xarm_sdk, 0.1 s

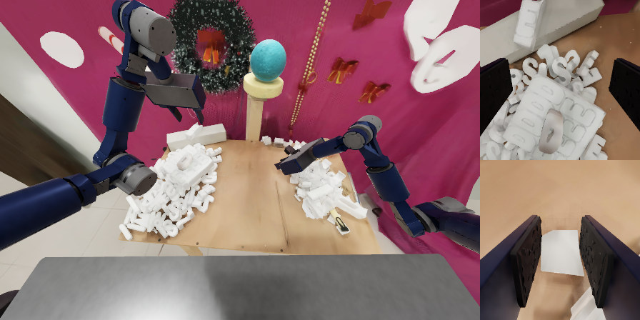R 547 -169 34, 43 36 -83, 65 -76 0, 27. L 608 172 215, 37 -6 -93, -17 -98 0, 74. Base. Head 0 49. Camera 120 2 550, 66 -1 -75, -1 -100 0
right.set_servo_cartesian([546.9, -169.0, 34.0, 179.7, -34.2, 40.4])
right.set_gripper_position(262)
left.set_servo_cartesian([607.7, 172.3, 215.1, -179.8, -21.9, -10.1])
left.set_gripper_position(728)
base.move(0.0, 0.0, 0.0)
head.move(0.0, 48.6)

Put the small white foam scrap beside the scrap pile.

right.set_servo_cartesian([547.9, -167.1, 34.6, 179.9, -34.5, 40.3])
right.set_gripper_position(200)
left.set_gripper_position(735)
